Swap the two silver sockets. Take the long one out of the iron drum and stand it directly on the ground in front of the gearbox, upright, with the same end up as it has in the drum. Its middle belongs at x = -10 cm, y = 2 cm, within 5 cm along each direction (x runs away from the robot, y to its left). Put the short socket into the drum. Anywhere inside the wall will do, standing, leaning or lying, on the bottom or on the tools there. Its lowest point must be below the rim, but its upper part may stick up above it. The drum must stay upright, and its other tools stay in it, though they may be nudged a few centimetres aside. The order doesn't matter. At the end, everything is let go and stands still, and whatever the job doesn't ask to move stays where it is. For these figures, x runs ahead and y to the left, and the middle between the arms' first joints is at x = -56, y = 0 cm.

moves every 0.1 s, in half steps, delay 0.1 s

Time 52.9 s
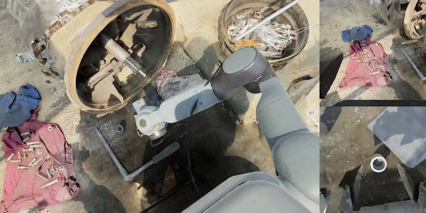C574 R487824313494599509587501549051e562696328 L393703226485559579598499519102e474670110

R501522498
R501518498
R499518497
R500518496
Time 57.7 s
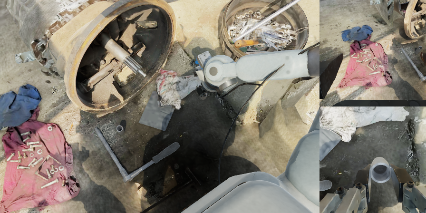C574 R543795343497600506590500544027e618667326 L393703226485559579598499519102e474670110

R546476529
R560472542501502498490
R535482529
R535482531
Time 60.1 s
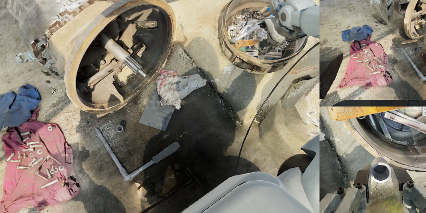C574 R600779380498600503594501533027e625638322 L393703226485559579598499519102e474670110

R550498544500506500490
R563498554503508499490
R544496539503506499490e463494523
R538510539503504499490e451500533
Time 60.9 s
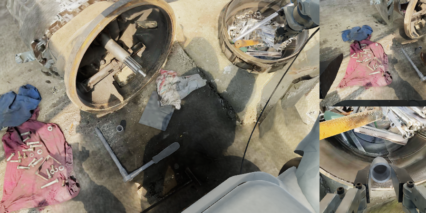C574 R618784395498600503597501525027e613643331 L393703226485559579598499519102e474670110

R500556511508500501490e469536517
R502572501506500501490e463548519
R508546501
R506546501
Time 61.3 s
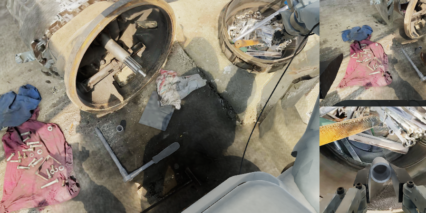C574 R619795396498600508597500524027e608651333 L393703226485559579598499519102e474670110

R496556509504500502490
R496562505
R503538503
R499528506
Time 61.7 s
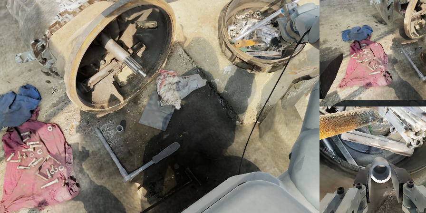C574 R619806396498600509597500524027e604661334 L393703226485559579598499519102e474670110

R496528509
R496530505
R498524505
R498518505
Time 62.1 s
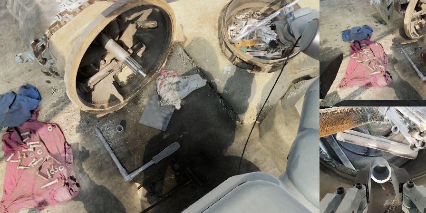C574 R619812396498600509597500524027e602667334 L393703226485559579598499519102e474670110

R496514505
R495514507
R493514506
R496514505
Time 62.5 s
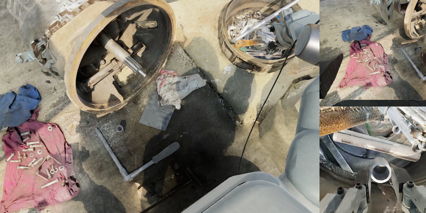C574 R619815396498600509597500524027e600672334 L393703226485559579598499519102e474670110

R497510503
R497504503
R494500504
R491500505
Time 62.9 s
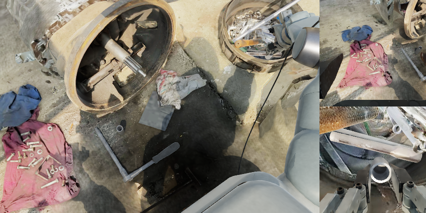C574 R620817396498600509597500524027e600674333 L393703226485559579598499519102e474670110

R492500503
R497500503
hold
hold
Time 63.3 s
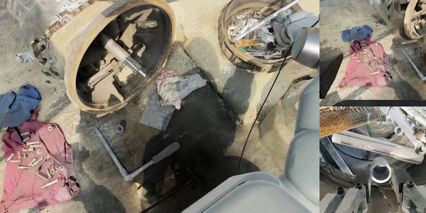C574 R619817397498600510597500524027e599675333 L393703226485559579598499519102e474670110

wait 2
R500512500
R500520500
R501522498
R504512502
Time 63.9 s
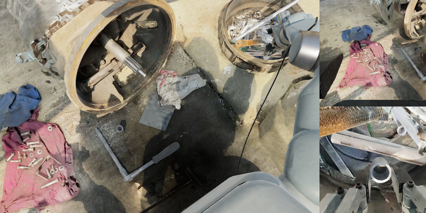C574 R618820397497600509597500524027e598678332 L393703226485559579598499519102e474670110

R504510502
R501510503
R500514500
R501514503
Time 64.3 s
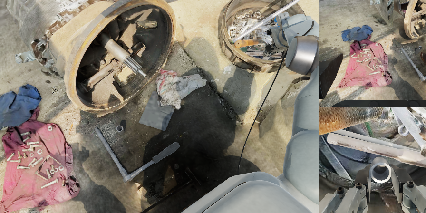C574 R618822397497600510597500524027e598683331 L393703226485559579598499519102e474670110

R504514502
R503508503
R503500503
hold
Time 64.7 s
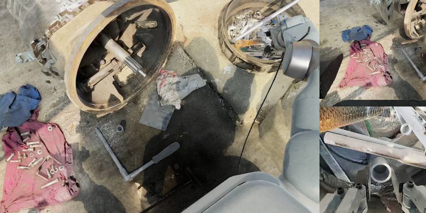C574 R619824397497600509597500524027e597686329 L393703226485559579598499519102e474670110

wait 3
R501500503502500501515
R501500503502500501515
R502500501500500500512
hold
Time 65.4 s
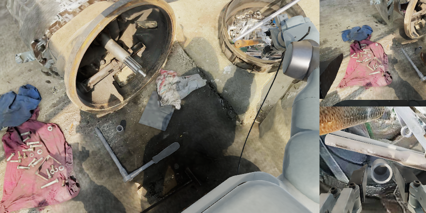C574 R619824397497599510597500524038e597686329 L393703226485559579598499519102e474670110

hold
hold
hold
R499462497
R498422499
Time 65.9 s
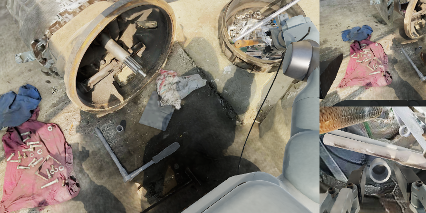C574 R619823397497600510597500525040e598683330 L393703226485559579598499519102e474670110

R497400503
R492406492
R492406494
R493406495
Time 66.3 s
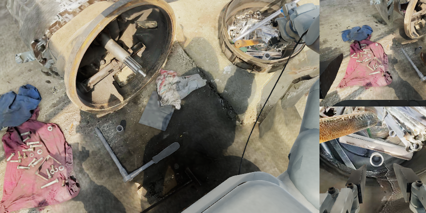C574 R619804398498599510597500525040e605660334 L393703226485559579598499519102e474670110

R493406490
R495406487497498501500
R494408480496496500530
R493408475496494500530
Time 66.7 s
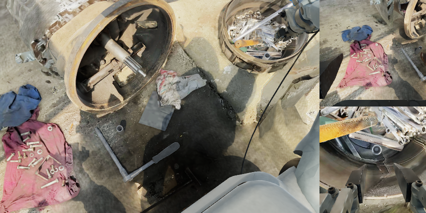C574 R619785396498600508597500526044e613642330 L393703226485559579598499519102e474670110

R493448482496496500520
R496484494500500500505
hold
hold
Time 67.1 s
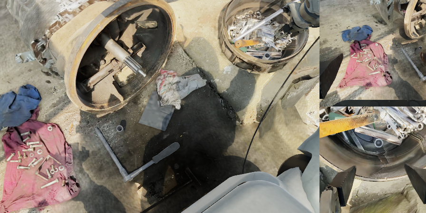C574 R618775393498600507596500528069e618634326 L393703226485559579598499519102e474670110

hold
hold
hold
hold
hold
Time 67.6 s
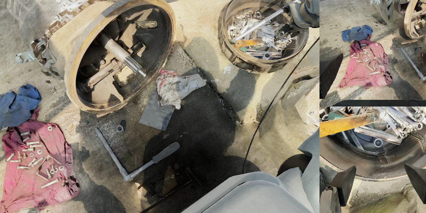C574 R618775393498600507596500528069e618634326 L393703226485559579598499519102e474670110

hold
hold
hold
hold
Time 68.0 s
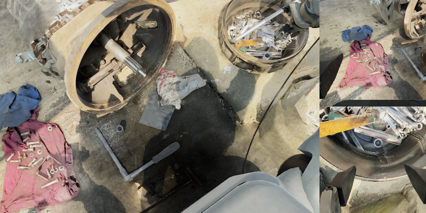C574 R618775393498600507596500528069e618634326 L393703226485559579598499519102e474670110

hold
hold
hold
hold
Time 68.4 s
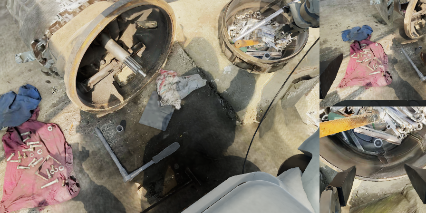C574 R618775393498600507596500528069e618634326 L393703226485559579598499519102e474670110

hold
hold
hold
hold
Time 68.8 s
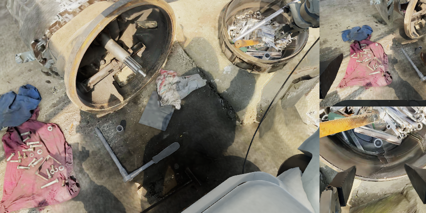C574 R618775393498600507596500528069e618634326 L393703226485559579598499519102e474670110

done
